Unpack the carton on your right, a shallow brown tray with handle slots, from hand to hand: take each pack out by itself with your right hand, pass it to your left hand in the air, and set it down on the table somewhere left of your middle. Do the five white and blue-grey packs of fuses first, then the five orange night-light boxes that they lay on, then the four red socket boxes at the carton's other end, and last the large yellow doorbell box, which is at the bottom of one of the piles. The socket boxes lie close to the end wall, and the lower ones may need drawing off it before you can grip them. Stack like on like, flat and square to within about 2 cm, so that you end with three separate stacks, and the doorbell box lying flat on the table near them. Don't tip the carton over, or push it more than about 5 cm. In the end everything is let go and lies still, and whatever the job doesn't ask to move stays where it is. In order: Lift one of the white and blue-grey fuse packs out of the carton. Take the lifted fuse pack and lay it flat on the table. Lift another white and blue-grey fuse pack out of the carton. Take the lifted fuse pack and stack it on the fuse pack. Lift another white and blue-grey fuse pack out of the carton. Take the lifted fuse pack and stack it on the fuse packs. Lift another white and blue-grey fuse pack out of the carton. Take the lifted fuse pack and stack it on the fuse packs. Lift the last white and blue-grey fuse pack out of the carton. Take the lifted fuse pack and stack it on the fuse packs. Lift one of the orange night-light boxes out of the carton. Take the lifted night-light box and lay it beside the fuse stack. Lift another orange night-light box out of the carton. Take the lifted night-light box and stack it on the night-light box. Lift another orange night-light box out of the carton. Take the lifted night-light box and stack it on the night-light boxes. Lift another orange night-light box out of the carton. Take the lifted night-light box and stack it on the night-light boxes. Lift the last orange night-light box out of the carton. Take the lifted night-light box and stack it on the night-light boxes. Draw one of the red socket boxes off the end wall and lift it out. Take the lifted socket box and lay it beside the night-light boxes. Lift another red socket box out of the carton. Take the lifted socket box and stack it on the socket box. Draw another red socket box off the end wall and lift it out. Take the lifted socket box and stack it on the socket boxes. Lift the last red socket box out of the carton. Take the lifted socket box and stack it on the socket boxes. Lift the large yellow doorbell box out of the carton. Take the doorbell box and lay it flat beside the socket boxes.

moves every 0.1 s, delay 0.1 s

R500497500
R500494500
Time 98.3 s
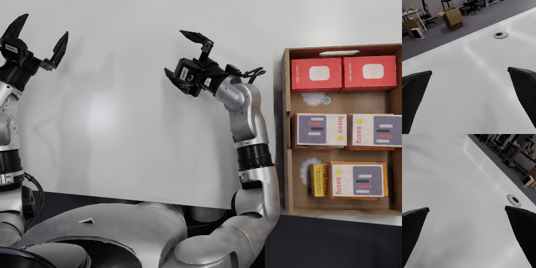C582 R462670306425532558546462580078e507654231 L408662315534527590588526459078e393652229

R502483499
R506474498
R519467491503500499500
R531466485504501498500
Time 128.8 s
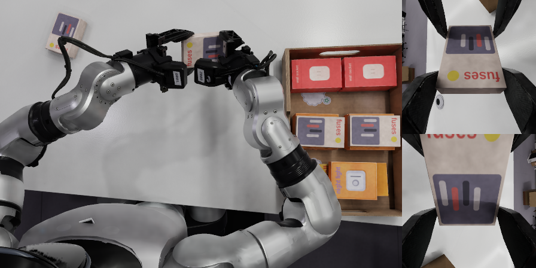C582 R487661302465571561511439578057e526636231 L477659297562563548490567426057e409633258

L500500500500500500483
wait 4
R501500500499500500522 L499500500
R502501500499500500522
R509503500499500500517 L492498499499499500490
R515503500 L485497499499498499490
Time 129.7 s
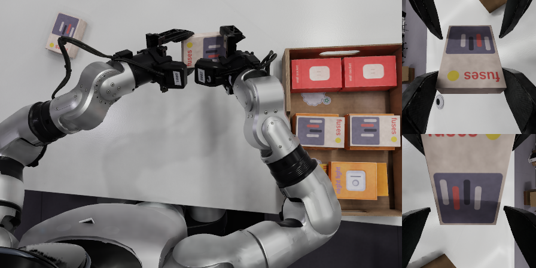C582 R487662302465572560511439579076e526636230 L476659297561563548490567426057e408633257

R528504493498500498500 L471496501497492494490
R537502487496501497500 L462497503494488490490
R548500476490502493500 L448496509492480484490
R553498469486503491500 L440494513491475481490
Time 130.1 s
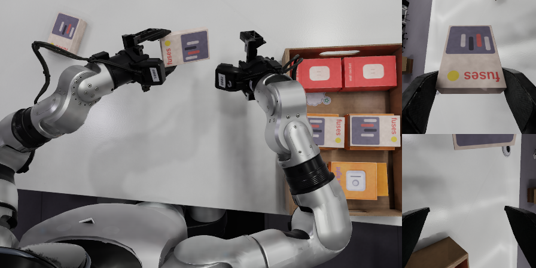C582 R498664299469576557509443581077e529632225 L465659299559561553503564423057e401636253

R558497462480504489500 L434493516491472478490
R560497458477504488500 L433491517491471477490
R561498453473505486500 L431493516491471477490
R561500448471505485500 L430493516491470478490
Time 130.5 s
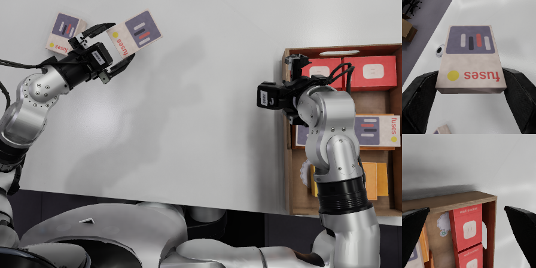C582 R519665284484592536506464593077e533622218 L444659303552555565544549424057e392642242

R554500452474505486500 L429504514490470478490
R547500457477504488500 L427512513490470477490
R532499472485503492500e499479501 L430526511490472478490
R522500482490502495500e498482502 L435532510491473479490
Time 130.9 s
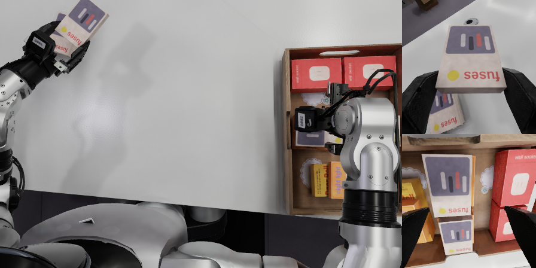C582 R537666267501600507506493600077e534613216 L420661309539552576579524443057e389646234

R510502490494502498500 L450534508493480484490
R504502495497502500500 L464531505495485488490
R504500497 L482521502498493494490
R504499498 L494513499499498497490
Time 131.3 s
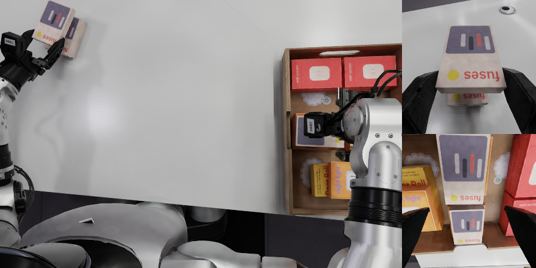C582 R540666263503600501506499600077e534610216 L404671312528552581593505464057e391649231

R504499499e499492501 L500505498
R503499499e499492501 L502503498
R502500498 L503502498
R501501498 L503502497
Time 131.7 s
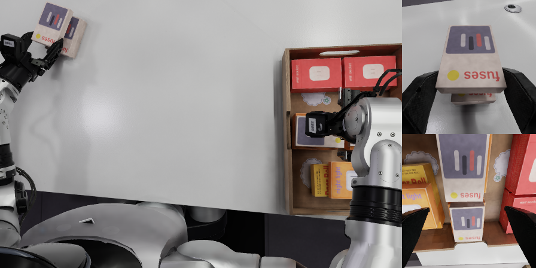C582 R541666263504600500507500600077e534608217 L403673313527552581594504466057e391649231

L504501498
L504501498
L503500498
L503500499
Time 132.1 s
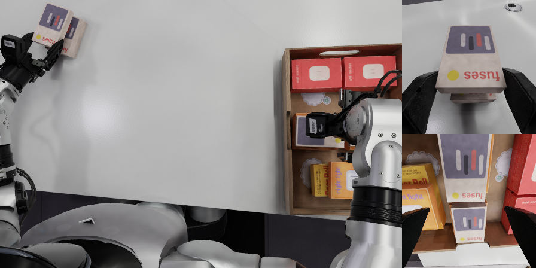C582 R541666263504600500508500600077e534608217 L403673312527552581594504466057e391649231

L502499499
hold
hold
hold
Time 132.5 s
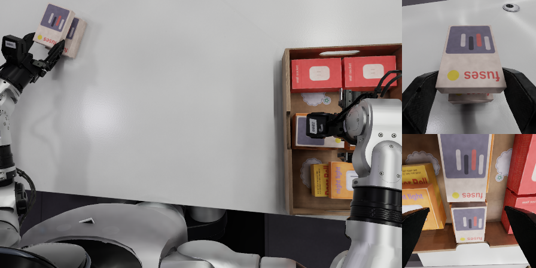C582 R541666263504600500508500600077e534608217 L403673312528551581594504465057e391650231

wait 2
R500502500 L499502500499499499490
R500503500499500500500 L499502500
R499509499497501500500 L499506500499498499490
R500515498495501501500 L499509500499497499490
R501522496495501500500 L499513500499497499490
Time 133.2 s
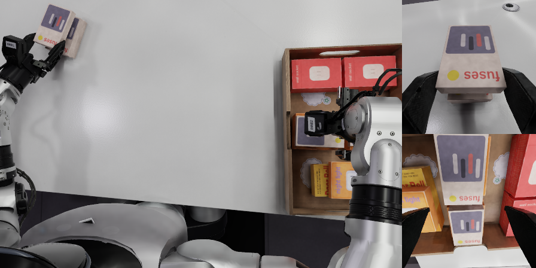C582 R540667264502600500507500600077e534609217 L404674312528552581594503465057e391650231

R502525496496501499500e500510504 L498515501
R502523496e500506503 L498515501
R501522497 L499515500
R501516497 L500510500
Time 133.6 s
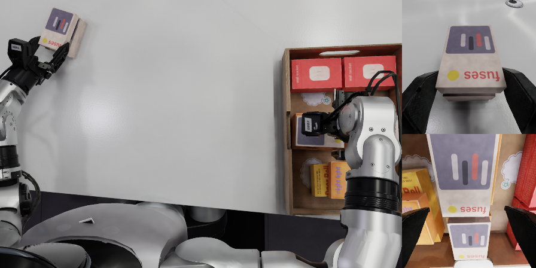C582 R540674263502600496508503600077e534613219 L404678312528552581594501467057e392651230

R501511498 L500507500
R501505499 L500504500
R500503500 L500504500
R500502499 L500503500
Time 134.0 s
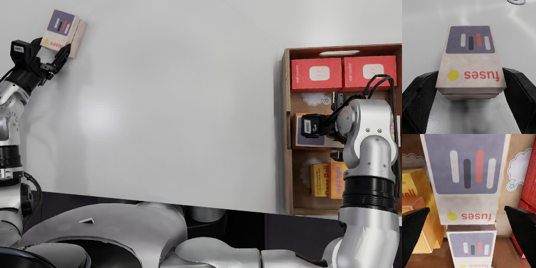C582 R540677262503600496509504600077e534615219 L403679312527552581595501467057e393651230

R499502499 L500503500
R499502499 L500503500
R499502499 L500502499
L500502499
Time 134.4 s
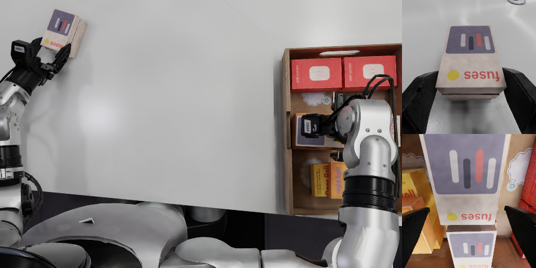C582 R541677262503600496509504600077e534615219 L403680312527551582595502467057e393651230

hold
hold
hold
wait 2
R500500500500500500462 L500501500500499500521
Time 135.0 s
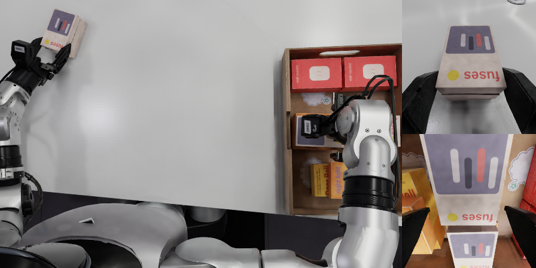C582 R541678262503600495509504599077e534615219 L403680312527551581595502468057e393651230

R500500500500500500462 L500501500500500500521
R500500500500500500475 L500498501501500500516
R500500500500500500483 L499497501
R500500500500500500483 L499497501
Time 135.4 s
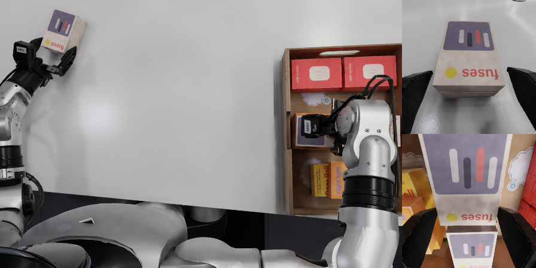C582 R541678262503600496509504600057e534615219 L404681312527553581595501468076e393651230

R500500500500500500483 L499497501
L499498501
R500495500 L500494501
R500491500 L500490500
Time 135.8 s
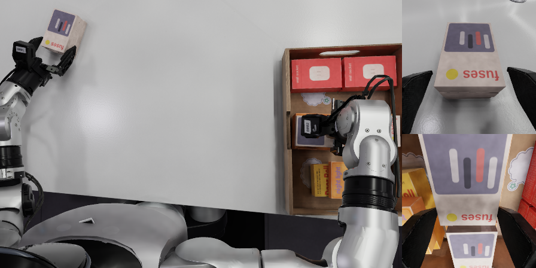C582 R541678262503600496509504600057e534615219 L404680312527552581595502468076e393651230

R500479501 L502474500
R499468503 L503460499500501500500
R491469512505499502490 L518447497502508504500
R482475522508499503490 L531439495505513508500
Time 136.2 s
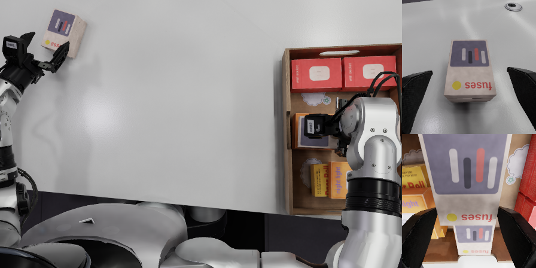C582 R541671262504600495509505599057e534612219 L404671312527552581594504466076e391649231

R466483540515498506490 L552449490507522514500
R454488553521498508490e498512516 L566462486508528518500
R445491560526497510490e497517519 L574481484509532521500
R441493559527497512490 L576492483510533523500
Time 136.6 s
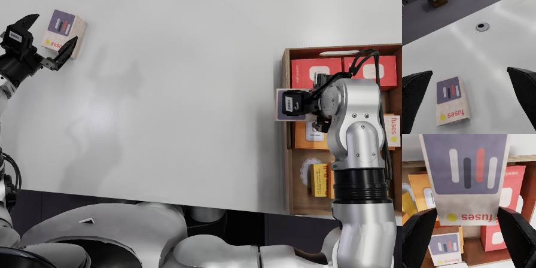C582 R528666277495599514507486599057e533614223 L420654309539549578580524444076e388644236

R438493551527496513490 L575499481510533524500
R438490544527496513490 L575500478511533524500
R440489533526496513490 L574503476511533524500
R441487527525496514490 L573504474511532524500
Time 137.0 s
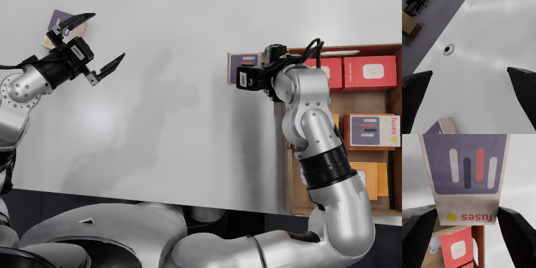C582 R505665294478588542507459591057e531623228 L445652302555553565541550424076e391639244

R452488519520497511490 L567505476510529522500
R463488515516498509490 L560507480509526520500
R480491509510499504490 L544514493506517515500
R488494505506498502490 L535515502504511510500
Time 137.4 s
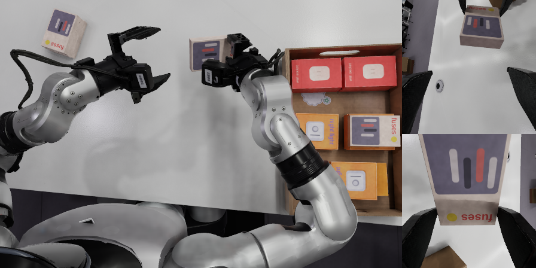C582 R490662301466574558511442581057e529630230 L468653294562560550498565424076e400633255

R495495503503499500490 L523515510502503505500
R496496502 L517512513
R497495502 L509507513
R496494502 L504501511
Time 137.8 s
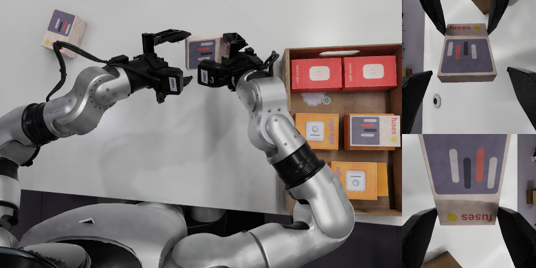C582 R488662302466573559512441580057e528631231 L476659295562564546489565425076e407632258

R496494502 L502497508
R497495502 L502495506
R499496502 L502494505
R499497501 L501494505
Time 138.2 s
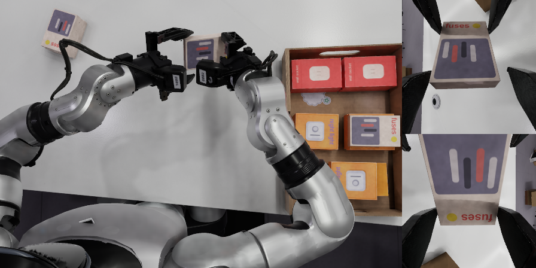C582 R488662302465573560511440579057e528631231 L476660296561564546489565425076e408633258

R499498501 L501494505
L501495504
L501496503
L500498502
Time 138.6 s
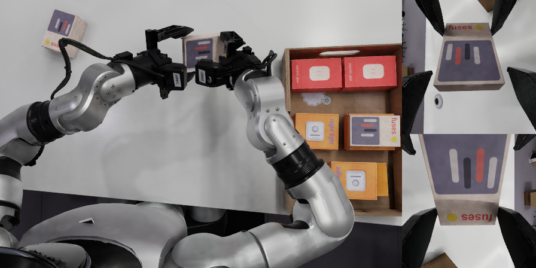C582 R487661302465572560511440579057e528631231 L477659297561563548489566426076e409632258

hold
hold
hold
L500500500500500500462
L500500500500500500462
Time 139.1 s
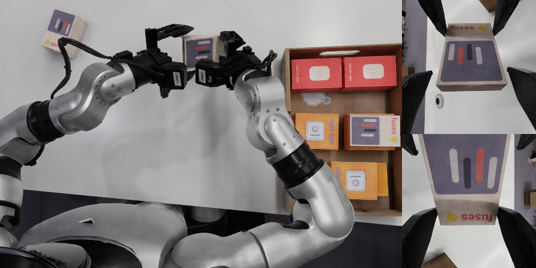C582 R487661302465572560511439579057e528631231 L477659297561563548490567426070e409632258

L500500500500500500475
L500500500500500500483
L500500500500500500483
L500500500500500500483
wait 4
R501501500500500500522 L499500500
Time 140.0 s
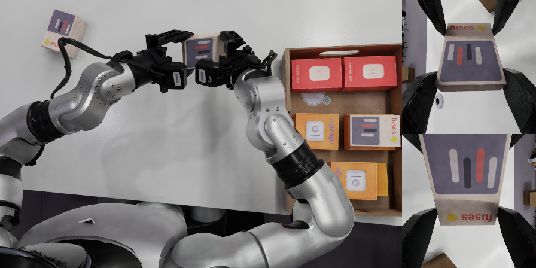C582 R487661302465572560511439579057e528631231 L477659297561563548490567426057e409632258

R502501500500500500522
R509502500500500500517 L492498500499499500490
R515504499 L486496499499498499490
R530506493497501501500 L471495501497493494490
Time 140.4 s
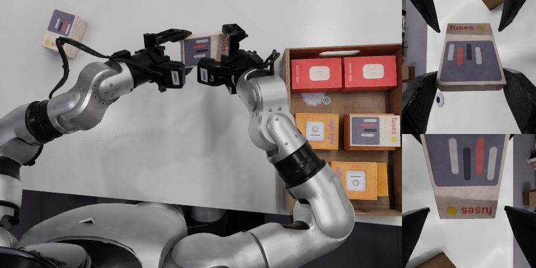C582 R489661303466572561511439578077e529630230 L475658298560563549490567426057e407633257

R539505487495501502500 L462497502494488490490
R553502479490502501500 L448497508492480484490
R559499474487502499500 L442494511491476480490
R565498470484503496500 L435494514491472478490
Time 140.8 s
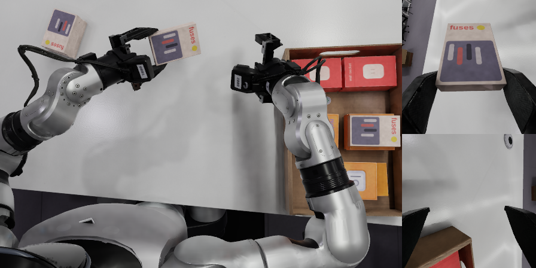C582 R505664297468577555512446583077e532626224 L460659299558560556512561422057e398636251

R567499468482503494500 L433491515491471477490
R569500465481503488500 L432492515491471477490
R571502462480503483500 L430494515491471477490
R573502459480503476500 L429503514491470477490
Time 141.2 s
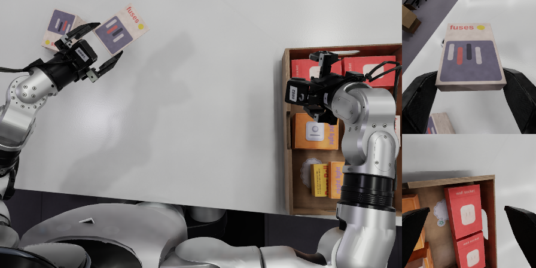C582 R528664285478590538511464593077e534618220 L438658304549553569554543428057e389642240

R574505456479504472500 L427512514490470478490
R571505456480505471500 L431522513490471479490
R566504459482505473500 L436527512491473479490
R550503468486504480500 L450526508493479483490
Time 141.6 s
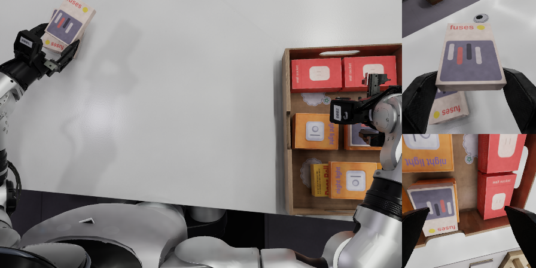C582 R553665272508598518505481598077e534613220 L415663310535552578585518450057e388646233

R537502475489503485500 L462522505495485488490
R521502484493502492500 L481512501497493493490
R511502489496502496500 L494506499499498497490
R505501494498501498500 L502502498
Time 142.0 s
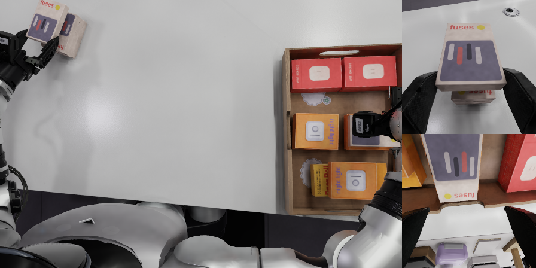C582 R564666265524597508505490599077e534613221 L402669312527552581594505466057e389648231

R503501494 L504502498
R504500494 L504502497
R504500494 L504503497
R503501496 L504501498
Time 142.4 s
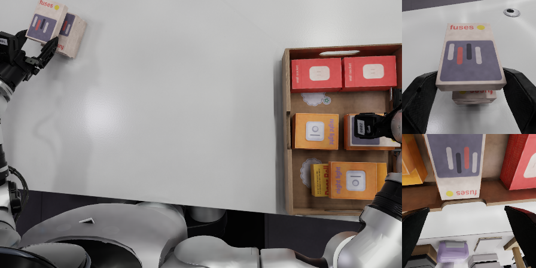C582 R565666265525597507505491599077e534612220 L402669312527552581594504466057e389648231

R501501497 L503499499
R501500498 L502499500
hold
hold
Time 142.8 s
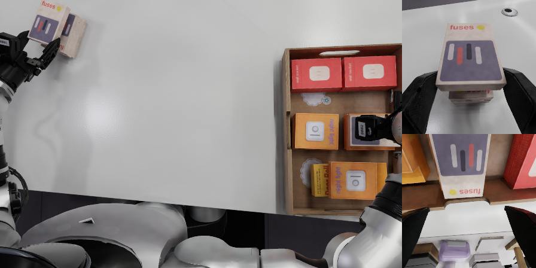C582 R565666264526596506505492600077e534612220 L403669312528552581594504465057e389648231

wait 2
R501501500499500500500 L500501500499500499490
R502502500497501499500 L500502500
R505509499494501498500 L499506500499499498490
R508515497491501496500 L499508500499499497490
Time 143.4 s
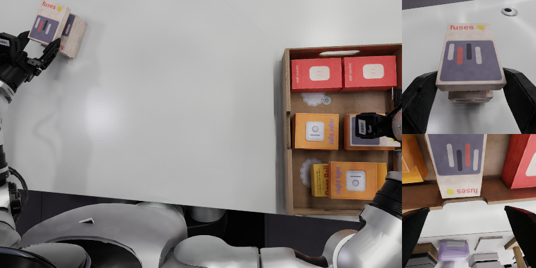C582 R566666265526596506506493600077e534613221 L403669312528552581594503465057e389648231

R508522495491501497500 L500512500
R507524494492501497500 L500515499
R504524495494500498500 L500515499
R502520498497500499500 L500514499
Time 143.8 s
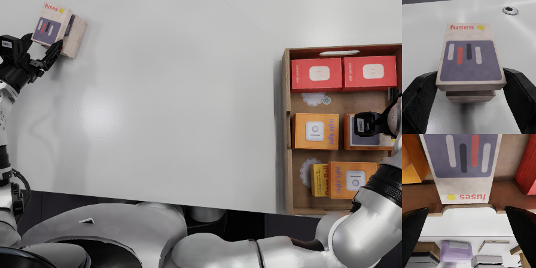C582 R568673263529596497507501600077e533617226 L403672312529551581594500466057e390649231

R501514499 L500511499
R500509500 L500509499
R499505501 L501506499
R498503501 L501504499
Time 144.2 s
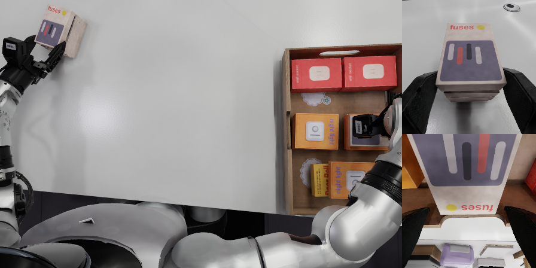C582 R569677263530595495507503600077e532620227 L403675312529551581594500466057e390649230

R498502501 L501503499
R498502501 L501503499
R498502501 L501503499
R498502501 L500503499
L500502500
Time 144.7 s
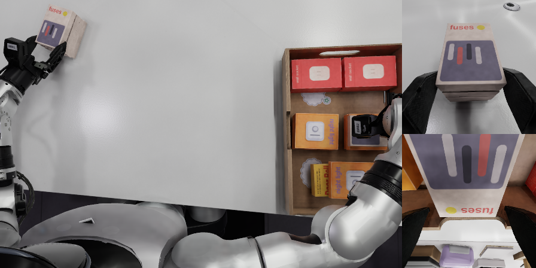C582 R569678263530595495507503600077e532620227 L403675312529551581594500466057e391649230

hold
hold
hold
R500500500500500500462 L500501500499499500521
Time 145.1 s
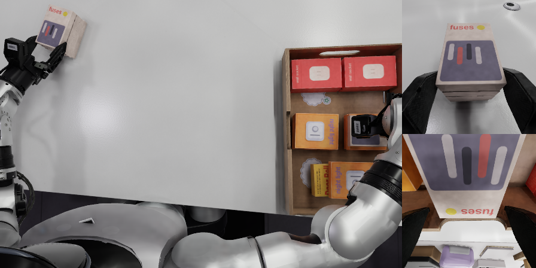C582 R568678263530595495507503600077e532620227 L403676312529551581594500466057e391649230

R500500500500500500462 L500501500499499500521
R500500500500500500475 L500500500500500500516
R500500500500500500483 L500498501
R500500500500500500483 L500497501
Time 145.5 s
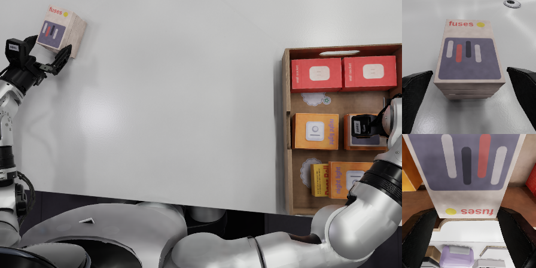C582 R568678263530595495507503600057e532620227 L404676311529552580594499466076e391650230

R500500500500500500483
hold
R500495500 L499494500
R500491500 L500489500
R494478505502500501490 L502473500
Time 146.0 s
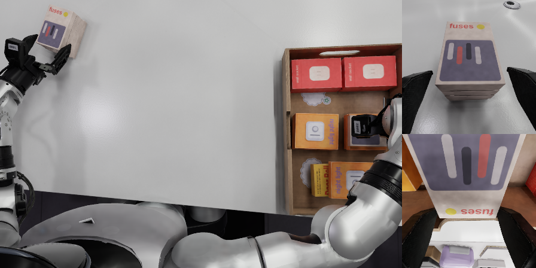C582 R568678262530595494507504600057e532620227 L403676311529552580594500466076e390649231

R489467511505500501490 L504460500500501501500
R472467526512499504490 L518448497503508504500
R456474538516498507490 L532445494504513508500
R439483551520498511490 L551457490507522514500
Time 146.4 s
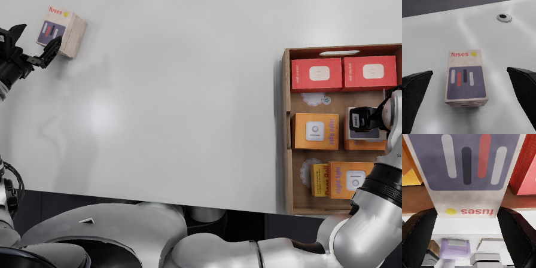C582 R563669267529596500506498600057e533617225 L406661312531551580592506461076e388646233

R431485559522498512490 L565471487508528519500
R427489557522498513490 L573489484510532522500
R427489554522498512490e494512517 L575498484511532524500
R429490542522499511490e494512513 L575503480511533524500
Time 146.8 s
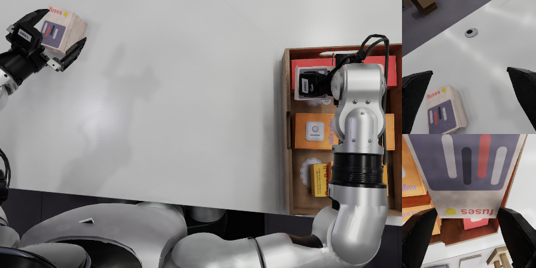C582 R539666287514596524505475597057e532620227 L427651307545550573571530436076e387641239

R428493531520499511490 L575504477512533525500
R426495520519498511490 L574506473511533525500
R427494516519498510490 L573505472512533524500
R435493512518499509490 L566508474510529522500
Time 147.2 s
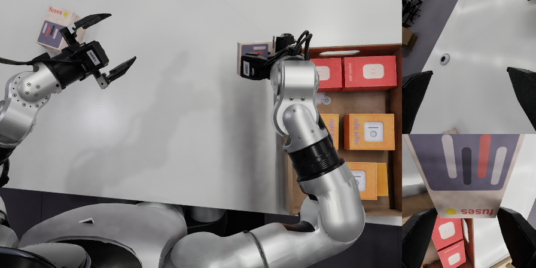C582 R512665299500589545508455589057e529626232 L451651300558555560528556422076e392636248

R441493510517499508490 L559511478508525519500
R458491509514499505490 L544515491505516514500
R470492507511499503490 L533517501503509509500
R486493505507500501490 L520517509502503504500
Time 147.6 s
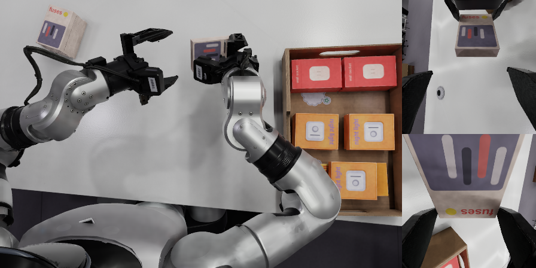C582 R493664302492581558511443581057e525633236 L471654293562562548492566425076e402631257

R492493504505500501490 L515513512
R497493504504499500490 L508507512
R497493504503499500490 L505502509
R497493503503499500490 L502498506
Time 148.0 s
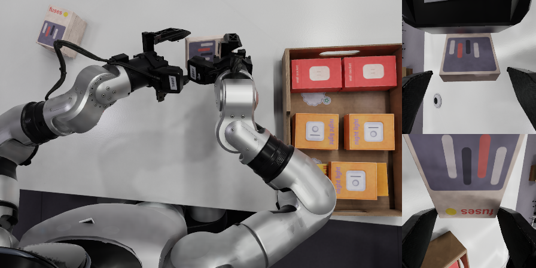C582 R491664302492579560512441580057e523634237 L475659295561564546488566425076e407631258

R498493503 L502496504
R498495502 L502496504
R498496501 L501496504
R499497501 L501496504
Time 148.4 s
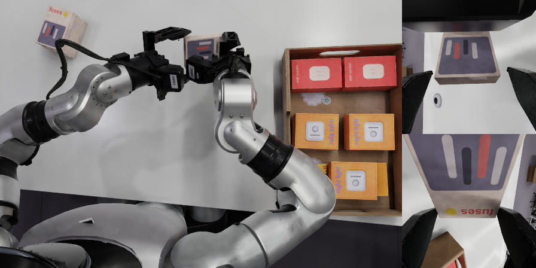C582 R491663303492578562512439579057e523634237 L475660296561564547489566425076e407631258

L501496503
L501497502
L500498501
hold
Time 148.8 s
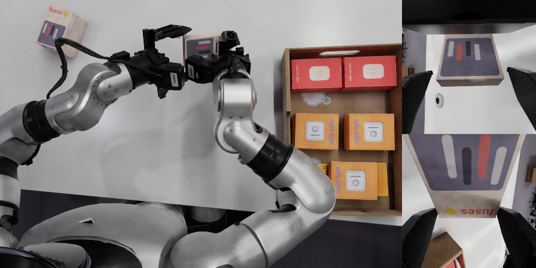C582 R491662303492578562512439578057e523634237 L476659297562563548489567426076e408631258

hold
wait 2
L500500500500500500462
L500500500500500500462
L500500500500500500475
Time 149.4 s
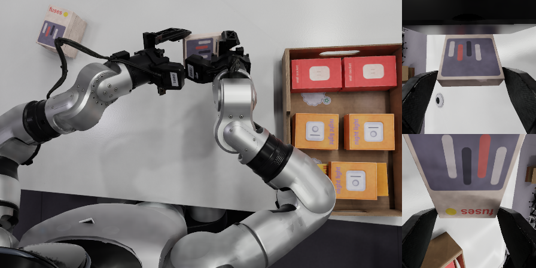C582 R491662303492578562512439578057e523634237 L476659297561563548490567426060e408631258

L500500500500500500483
L500500500500500500483
L500500500500500500483
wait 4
R501501500500500500522
R501501500500500500522 L499500500
